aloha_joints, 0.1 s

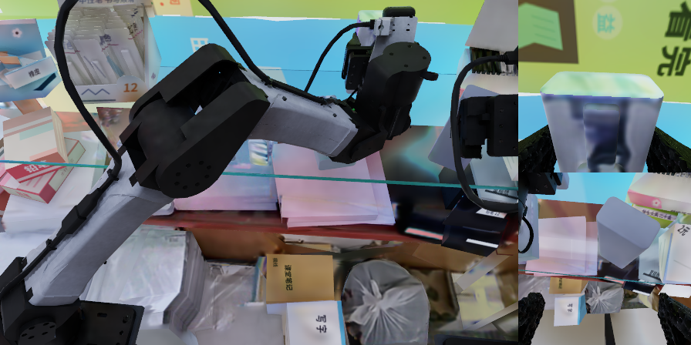R joints 17 55 48 -47 7 9, 256 -254 171, 60 6 -80, 9 -100 -1, 93. L joints -56 145 104 42 -58 0, 473 -126 148, 100 3 -1, 3 -100 0, 64. Camera -81 -4 539, 56 10 -82, 10 -99 -5
[-0.973, 2.538, 1.814, 0.730, -1.012, -0.001, 0.68, 0.290, 0.951, 0.843, -0.820, 0.118, 0.154, 0.99]

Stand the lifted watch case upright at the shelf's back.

[-0.967, 2.586, 1.826, 0.751, -0.971, 0.016, 0.49, 0.290, 0.951, 0.843, -0.820, 0.118, 0.154, 1.00]
